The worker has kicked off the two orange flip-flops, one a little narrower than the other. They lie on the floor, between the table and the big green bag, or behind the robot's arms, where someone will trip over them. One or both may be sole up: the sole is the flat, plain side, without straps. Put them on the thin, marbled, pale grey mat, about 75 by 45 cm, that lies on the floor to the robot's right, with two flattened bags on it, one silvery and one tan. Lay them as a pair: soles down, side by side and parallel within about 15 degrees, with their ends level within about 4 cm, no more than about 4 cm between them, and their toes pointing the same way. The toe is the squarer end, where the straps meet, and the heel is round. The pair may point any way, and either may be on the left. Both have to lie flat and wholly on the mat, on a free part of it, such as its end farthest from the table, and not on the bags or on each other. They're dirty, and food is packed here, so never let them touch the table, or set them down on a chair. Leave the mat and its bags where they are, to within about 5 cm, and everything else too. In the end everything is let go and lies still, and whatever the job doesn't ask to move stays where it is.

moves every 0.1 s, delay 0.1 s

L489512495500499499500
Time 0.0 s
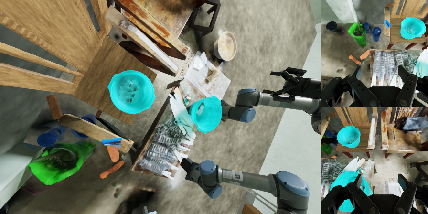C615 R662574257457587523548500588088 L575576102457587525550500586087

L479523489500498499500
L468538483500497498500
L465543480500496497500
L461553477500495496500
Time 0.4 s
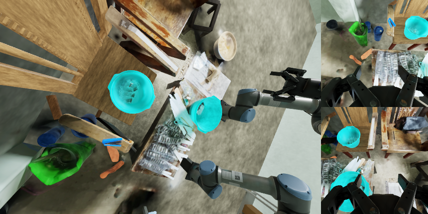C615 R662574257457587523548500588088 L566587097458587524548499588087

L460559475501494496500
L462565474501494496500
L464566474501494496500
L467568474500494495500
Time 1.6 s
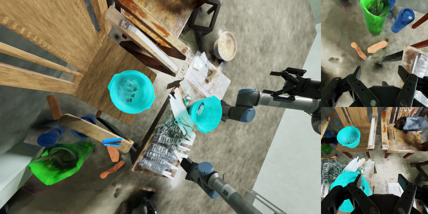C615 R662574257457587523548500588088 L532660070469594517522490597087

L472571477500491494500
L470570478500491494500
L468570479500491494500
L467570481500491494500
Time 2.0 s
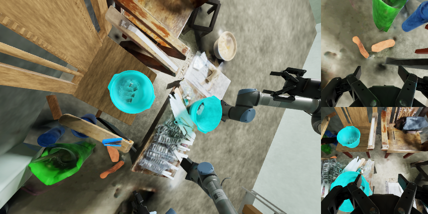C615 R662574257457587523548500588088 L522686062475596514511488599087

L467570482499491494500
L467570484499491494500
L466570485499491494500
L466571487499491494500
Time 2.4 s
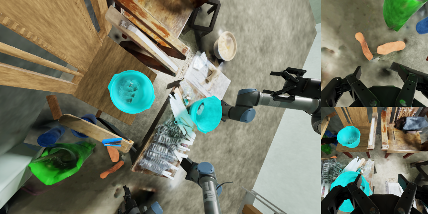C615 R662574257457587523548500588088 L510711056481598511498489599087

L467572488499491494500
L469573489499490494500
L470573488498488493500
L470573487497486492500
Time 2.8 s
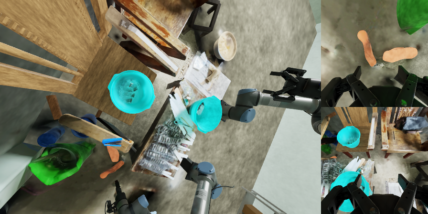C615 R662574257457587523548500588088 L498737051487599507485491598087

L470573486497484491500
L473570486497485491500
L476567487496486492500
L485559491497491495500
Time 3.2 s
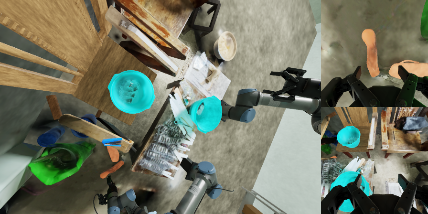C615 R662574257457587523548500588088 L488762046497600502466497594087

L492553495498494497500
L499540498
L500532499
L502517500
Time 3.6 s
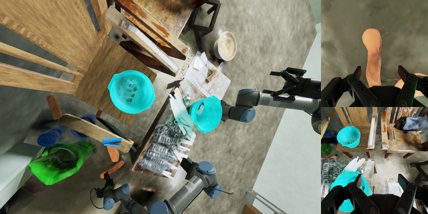C615 R662574257457587523548500588088 L486778045500600500461500592087

L501508500
hold
hold
L494503494
L489506488
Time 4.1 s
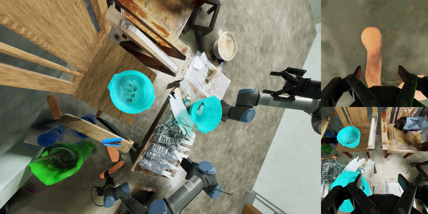C615 R662574257457587523548500588088 L486780045500600500461500592087

L483514481
L482519479
L486526483500499500500
L492529489
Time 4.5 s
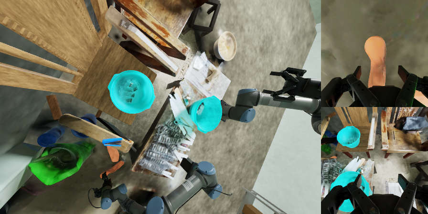C615 R662574257457587523548500588088 L479786038500600500461500592087

L498529496
L499526498
L501520499
L501516499
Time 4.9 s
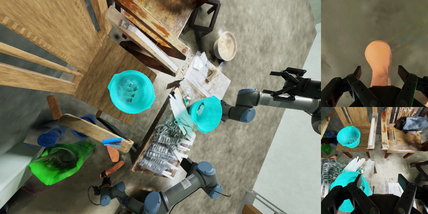C615 R662574257457587523548500588088 L478796037500600500460500592087

L501508500
L500504500
hold
hold
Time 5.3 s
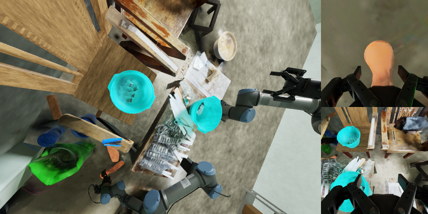C615 R662574257457587523548500588088 L478798037500600500460500592087

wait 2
L501500500500500500460
L500500500500500500460
L500500500500500500460
L499499499500500500460
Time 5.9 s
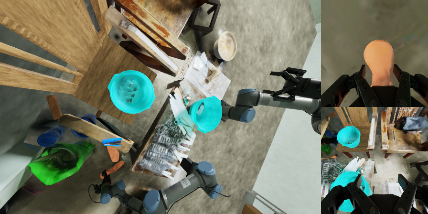C615 R662574257457587523548500588088 L478798037500600500460500592061

L501500500500500500460
L501500500500500500460
L500500500500500500460
hold
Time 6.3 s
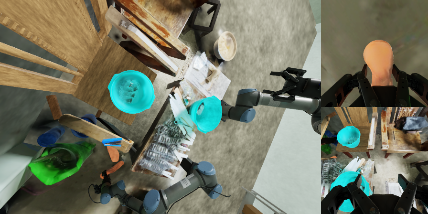C615 R662574257457587523548500588088 L479798037500600500460500592061

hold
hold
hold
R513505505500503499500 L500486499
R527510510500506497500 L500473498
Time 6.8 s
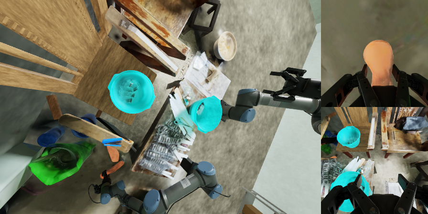C615 R663574258457587523548500588088 L479798037500600500460500592061

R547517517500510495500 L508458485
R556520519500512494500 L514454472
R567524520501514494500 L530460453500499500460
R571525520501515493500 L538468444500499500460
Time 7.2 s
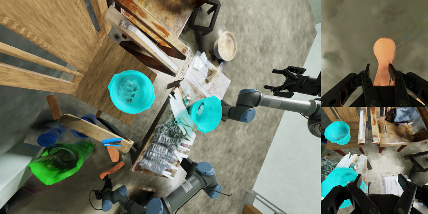C615 R682581264467590529560497580088 L484783029500600500460500592038

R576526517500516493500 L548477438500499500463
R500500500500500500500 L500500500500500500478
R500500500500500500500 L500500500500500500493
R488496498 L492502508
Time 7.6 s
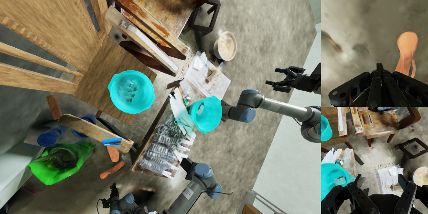C615 R693584267472591532566494575088 L491779019501600500460500591001

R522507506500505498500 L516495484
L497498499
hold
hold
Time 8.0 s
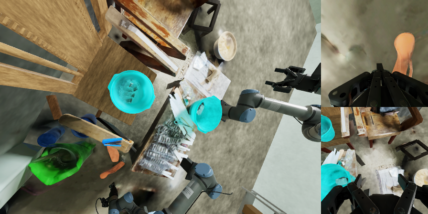C615 R696585268474591532567493573088 L493778017501600500460500591001

hold
L497496510500501500540
L493492520500501500540
L489490535500503500540
L486491541500503501540
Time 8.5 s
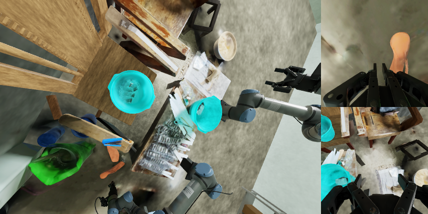C615 R696585268474591532567493574088 L491776023501600500461500592028

L486493543500503501540
L487493539500502501540
L491502527500502500534
L494509516500502500521
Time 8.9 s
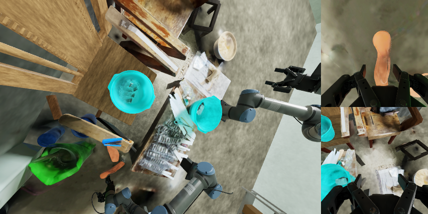C615 R696585268474591532567493574088 L486775038500600500464500593080

L497510505500501500508
L501506503
L501502501
L501502501
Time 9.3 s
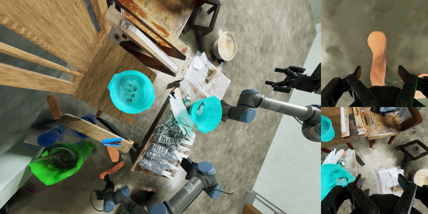C615 R696585268474591532567493573088 L485777039500600500465500594088

L501502500
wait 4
L493504497
L486509494
L482520493
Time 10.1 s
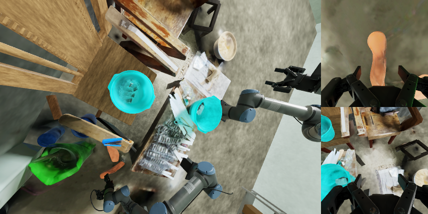C615 R696585268474591532567493574088 L483778038500600500465500594088

L483528493
L488533495
L493533497
L499529499
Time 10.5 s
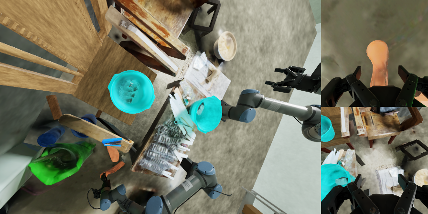C615 R696585268474591532567493574088 L478789036500600500465500594088

L500526500
L501519500
L501515500
L501508500
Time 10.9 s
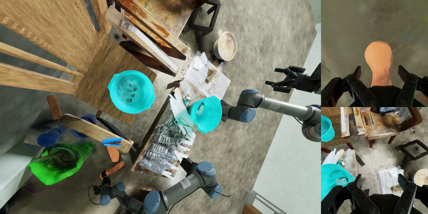C615 R696585268474591532567493574088 L478797036500600500465500594088

L501504500
hold
hold
hold
L501500500500500500460
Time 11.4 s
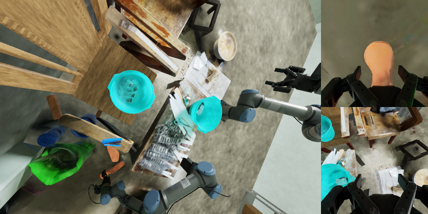C615 R696585268474591532567493574088 L478798036500600500465500594088

L501500500500500500460
L500499500500500500460
L499499499500500500460
L499499500500500500460
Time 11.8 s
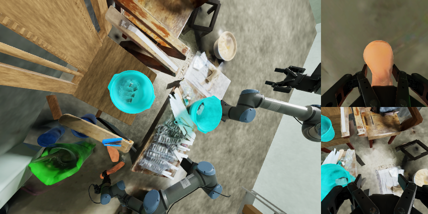C615 R696585268474591532567493574088 L479798036500600500465500594061

L499499500500500500460
L499499500500500500460
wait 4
R513500506500503498500 L500486499
R526501513500507497500 L500473498
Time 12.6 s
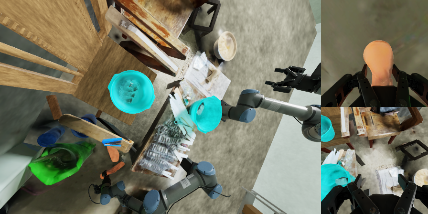C615 R696585268474591533568493573088 L479797036500600500465500594061

R546502519499511495500 L509459485
R555504520499513494500 L516457472
R568507516498516493500 L532463453500499500490
R574509513498517492500 L540471444
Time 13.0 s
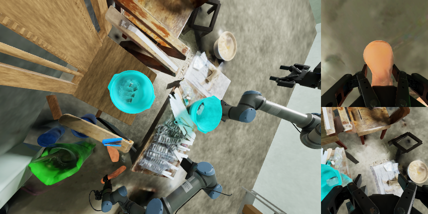C615 R715587275486593535578488562088 L483782028500600500465500594061

R580512504497518493500 L552480439
R580516498496518493500 L554482441500499500490
R578520487495518494500 L559485445
R576522482494518494500 L560485447500498500490
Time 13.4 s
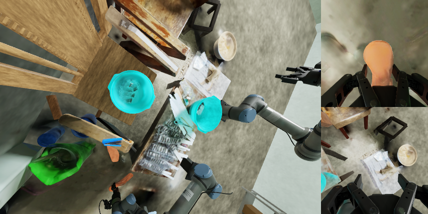C615 R744592275502595532589483543088 L503775006500600500463500593061

R572525473494517496500 L564486451
R569527468494518497500 L565485453
R565529461493518498500 L568485457500499500490
R562530458493518498500 L569485459
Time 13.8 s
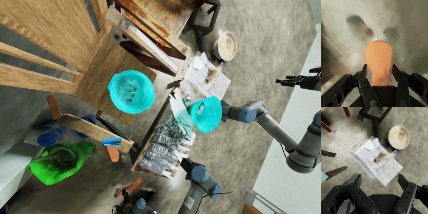C615 R770601264513596523596481523088 L526770000500600500462500593061

R558532453493517499500 L572485463500498500490
R554534451493517500500 L573484465
R551534448493518501500 L574482470500498500490
R550534447493519502500 L575482472
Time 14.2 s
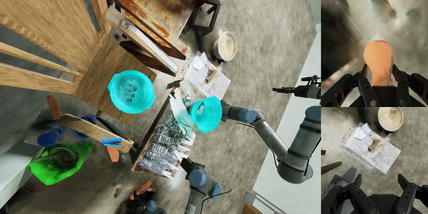C615 R791613247518598510598482503088 L553764000500600500460500592061

R549533445494518503500 L576482476500498500490
R549531444495518504500 L576482478500498500490
R549528443496516504500 L577481481
R551526443496516504500 L578481483500498500490
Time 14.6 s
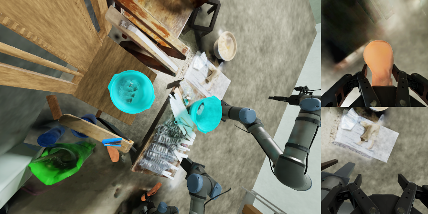C615 R809624227515599500597485481088 L580757000500600500458500591061

R551525442497514504500 L579481486
R550524442498513505500 L578481489500497500490
R548523440499512504500 L579481491
R546523439499511504500 L579481492500497500490
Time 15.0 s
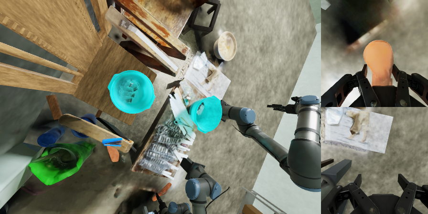C615 R829635203508600494593490464088 L612749000500600500455500589061

R542525436500510503500 L580483494
R538526435500508503500 L579483496500497501490
R533528433501508502500 L580485498
R529529432501507502500 L580486498500497500490
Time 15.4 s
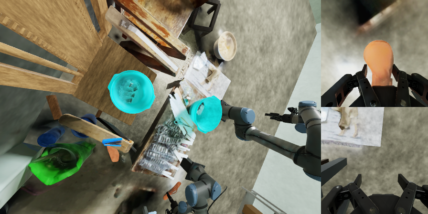C615 R841643182505600494589493455088 L638744000500600500453500588061

R524532431501507502500 L581489500500497500490
R520533430501506502500 L581490502500497500490
R514535430501506501500 L581491506500498500490
R510536429501506501500 L581492507500498500490
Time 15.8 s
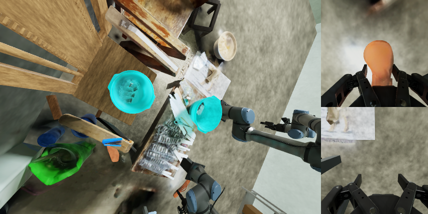C615 R849655156502600495585496448088 L667740000500600500450500587061

R504539430501506501500 L581494511500497500490
R501539430502506501500 L580496513500497500490
R495541432502505501500 L579498518500497500490
R492542432501505500500 L578498521
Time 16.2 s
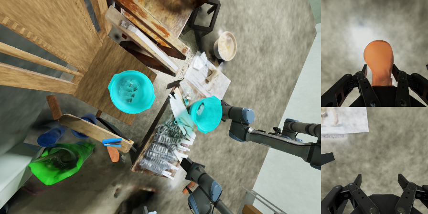C615 R849669131500600497581498441088 L696738000500600500447500585061

R487545435501504500500 L578499525500497500490
R484545435501504500500 L577499527
R480547439502504501500 L575501532500497500490
R477548440501504500500 L573501535500498500490
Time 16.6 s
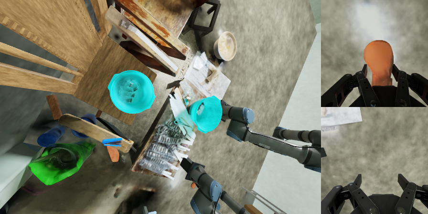C615 R842688105500600498577499437088 L728738000500600500444501583061

R473550444501504500500 L571502540500497501490
R470551446501504500500 L569502543
R469551452501504500500 L566503548500497501490
R468551456501503500500 L563503550
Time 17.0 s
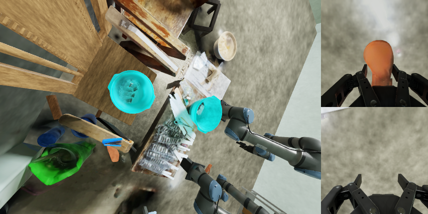C615 R833704088499600499574500433088 L750738000500600500442500581061

R472546466 L560504555500497500490
R476542473501502500500 L557504557
R484533484 L553504562500497500490
R489528489 L550504564
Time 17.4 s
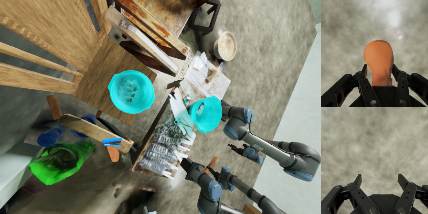C615 R823720077499600500572500431088 L774739014500600499439501579061

R496516496 L544505566500497500490
R499507498 L541505566
L532504559
L527504553500499501490
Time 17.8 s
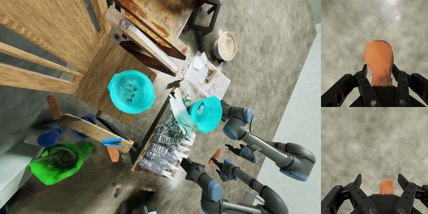C615 R822723076499600500572500431088 L788740035500600499437501578061

L520504545
L518504544500498501490
L509503526
L503502512
